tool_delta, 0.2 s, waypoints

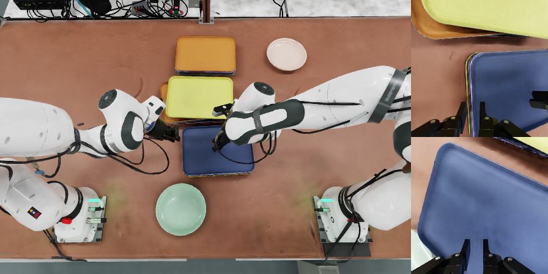R 43 960 323, -38 90 -23, 77 44 46, 21. L -129 926 349, 44 90 1, 90 -44 2, 21. Camera 1043, -1 93 36, 100 1 0

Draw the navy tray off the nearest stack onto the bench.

R498508510500500500501 L500500500500500500501
